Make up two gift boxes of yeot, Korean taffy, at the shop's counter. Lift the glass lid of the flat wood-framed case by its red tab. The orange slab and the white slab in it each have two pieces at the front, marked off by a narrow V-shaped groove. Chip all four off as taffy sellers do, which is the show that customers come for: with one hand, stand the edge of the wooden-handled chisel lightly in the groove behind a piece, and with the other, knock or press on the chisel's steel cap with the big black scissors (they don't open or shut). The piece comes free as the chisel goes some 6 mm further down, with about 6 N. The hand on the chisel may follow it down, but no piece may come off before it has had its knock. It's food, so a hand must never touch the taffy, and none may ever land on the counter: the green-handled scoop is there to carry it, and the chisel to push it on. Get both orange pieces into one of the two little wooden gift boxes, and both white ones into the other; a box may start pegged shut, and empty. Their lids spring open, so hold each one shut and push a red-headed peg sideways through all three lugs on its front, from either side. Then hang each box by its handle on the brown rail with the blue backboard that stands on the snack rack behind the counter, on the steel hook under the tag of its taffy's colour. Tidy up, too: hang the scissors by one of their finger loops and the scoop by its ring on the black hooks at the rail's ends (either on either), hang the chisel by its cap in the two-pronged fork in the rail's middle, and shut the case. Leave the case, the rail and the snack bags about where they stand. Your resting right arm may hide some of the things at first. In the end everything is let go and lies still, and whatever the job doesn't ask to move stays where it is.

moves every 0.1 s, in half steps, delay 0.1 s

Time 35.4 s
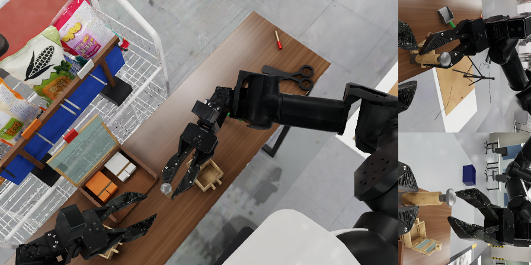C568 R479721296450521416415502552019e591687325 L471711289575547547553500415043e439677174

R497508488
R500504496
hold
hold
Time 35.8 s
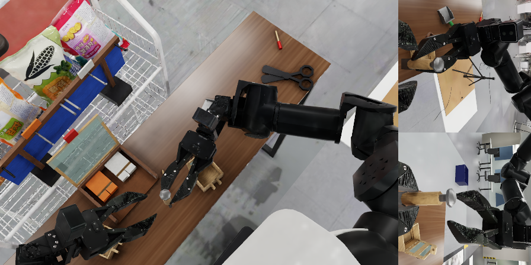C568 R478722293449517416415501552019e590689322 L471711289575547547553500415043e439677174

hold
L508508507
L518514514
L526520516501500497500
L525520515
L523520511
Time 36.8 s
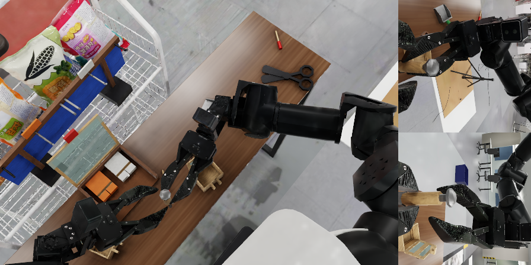C568 R478722293449517416415501552019e590689322 L477715294575546547553500415043e441680178

L513510505
L513510505
L512510503
L507508501499500498460
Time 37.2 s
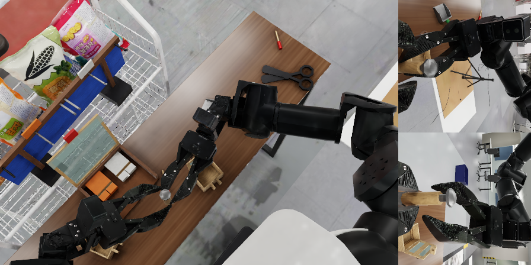C568 R478722293449517416415501552019e590689322 L479716295575546547553500415043e441681179

L504506500499500498460
L504504498500500500465
L503502501500498500484
L503502501500500500484
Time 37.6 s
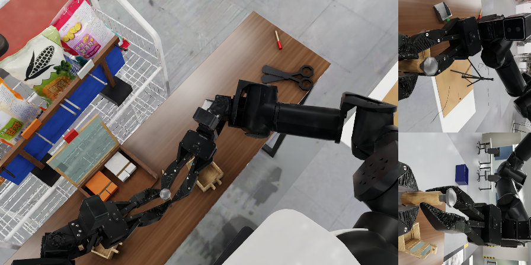C568 R478722293449517416415501552019e590689322 L479717295575546547553500415018e441681179

L501502502500500500484
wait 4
R499500498500500500526
R499500498500500500526
R499500498500500500523
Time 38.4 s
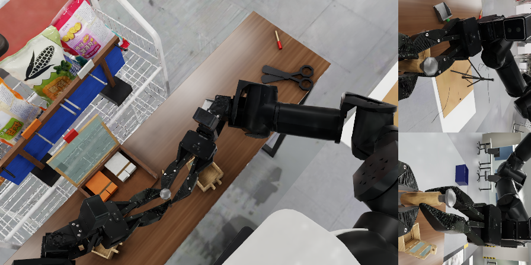C568 R478722293449517416415501552028e590689322 L479717296575546547553500415018e441681179

R499502503502502499510
R500502504
R502504504
R503504505
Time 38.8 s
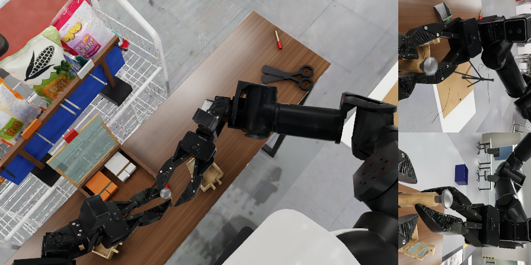C568 R478721292449517416415500552044e590689322 L479717296575546547554500416018e441681179

R503504505
R508502516
R514498529
R533498559508504503512 L496502502498494501490
R549498583514508506512 L494504505496490502490
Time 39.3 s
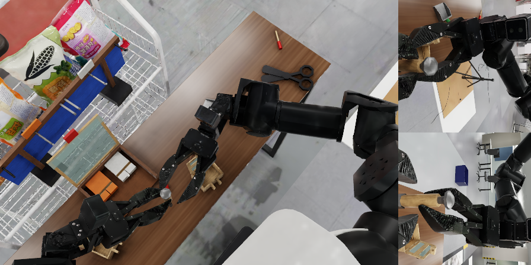C568 R479721294449517416414501552044e591689322 L479717296575546547553500416018e441681179

R567510601533516513510 L486508513491478504490
R578520605549524518500 L481510520488468508490
R587528605563524520500 L476510523486458509490
R592532602569520518500 L473510527485452510490
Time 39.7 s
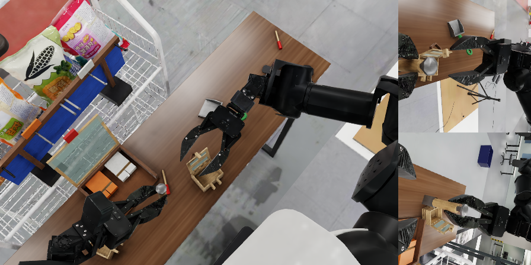C568 R493723315436532430423475559056e605678325 L475720299562553558570497428018e442682177

R594530601569512513500e574420502 L474510528486450509490
R595532603571508508500e562418499 L476508534491448509490
R592530606571500503500 L476510532492448506490
R593528604570490497500 L478508533494448505490
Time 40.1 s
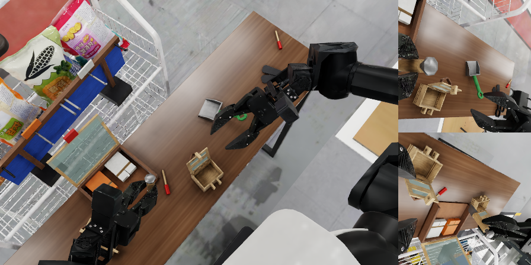C568 R511730335427554458432441542056e620663326 L468724305532564570592497460018e448687179

R590526607566480494500 L476508534497446504490e601578551
R591526609565474493500 L481508534501446502490e617576552
R587522615566466490500 L480512532504444500490
R584520613564460489500 L480514532505444502490
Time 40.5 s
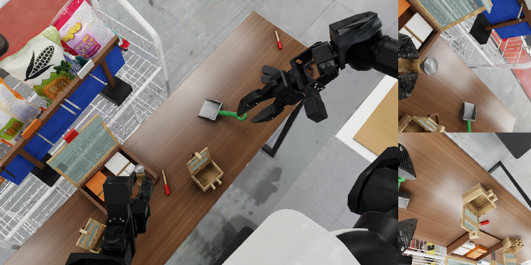C568 R531737355436573476425433497056e623656326 L460727312499566575600502499018e466701188

R575514608557454490500 L481518529507446501490
R542502568533472495500 L497514517504470500490e552514510
R543504561531470491500 L494518516504470500490e539508508
R536510542525476492500 L483510511504476503490
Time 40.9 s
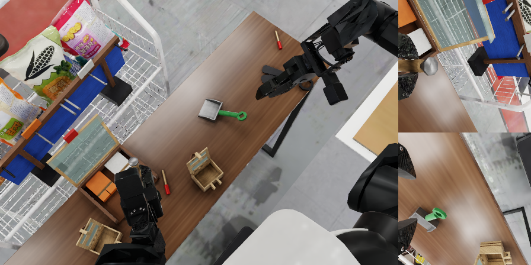C568 R544741372446583487428446456056e621653329 L456729317473562574595503531018e485707194

R541506558531464491500 L494516516507470501490
R560516578543446488500 L477516525512456505490e551506513
R570520584546438484500 L486524527513454505490e532502516
R566520570540440487500 L488526526513458505490
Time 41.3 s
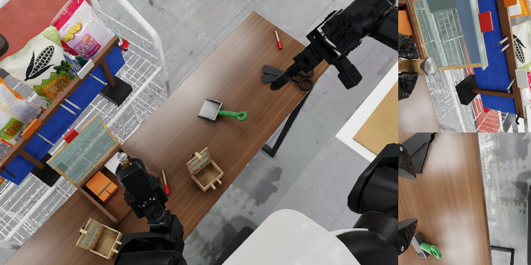C568 R555744385455589494444467424056e621648331 L449730321451555568582503557018e492708196

R558518560534448488500 L491522522512466505490
R549516554531454490500 L492514520509474505490e476494527
R540512545524464490500 L494506514506484504490e470494521
R534508537519472493500 L493502512503490505490
